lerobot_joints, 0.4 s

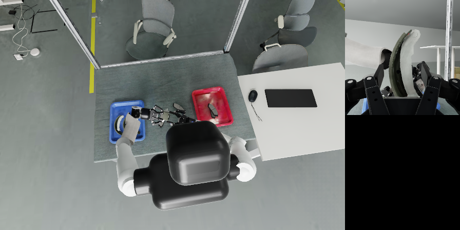R joints -24 -13 59 -69 67 -24 -44, 361 43 219, 30 89 34, 95 -31 0, 62. L joints -40 12 -44 -44 40 35 -83, 382 58 167, -21 -97 -14, -77 26 -58, 33. Camera -34 47 1260, 36 -2 -93, -11 -99 -2
{"right_j1.pos": -24.5, "right_j2.pos": -13.5, "right_j3.pos": 59.4, "right_j4.pos": -69.1, "right_j5.pos": 67.0, "right_j6.pos": -23.6, "right_j7.pos": -44.3, "right_grip.pos": 71, "left_j1.pos": -40.3, "left_j2.pos": 11.7, "left_j3.pos": -44.2, "left_j4.pos": -44.4, "left_j5.pos": 39.5, "left_j6.pos": 34.9, "left_j7.pos": -83.0, "left_grip.pos": 37}

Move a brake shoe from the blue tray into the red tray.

{"right_j1.pos": -25.1, "right_j2.pos": -12.0, "right_j3.pos": 59.5, "right_j4.pos": -68.8, "right_j5.pos": 66.7, "right_j6.pos": -23.3, "right_j7.pos": -43.3, "right_grip.pos": 66, "left_j1.pos": -40.3, "left_j2.pos": 11.7, "left_j3.pos": -44.2, "left_j4.pos": -44.4, "left_j5.pos": 39.5, "left_j6.pos": 34.9, "left_j7.pos": -83.0, "left_grip.pos": 0}
